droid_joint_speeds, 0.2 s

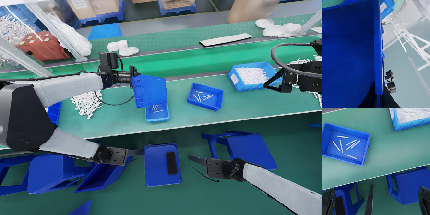R joints -13 78 99 -84 -5 -12, 274 -359 311, 46 -1 -89, -1 -100 1, 98. L joints -7 100 61 2 73 -105, 371 105 201, 12 -98 -18, 78 -1 62, 4. Camera 57 -7 562, 41 9 -91, 10 -99 -5

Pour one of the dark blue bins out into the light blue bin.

[0.00, 0.00, 0.00, 0.00, 0.00, 0.00, 0.00, 0.00, 0.00, -0.01, 0.03, 0.00, -0.04, 1.00]
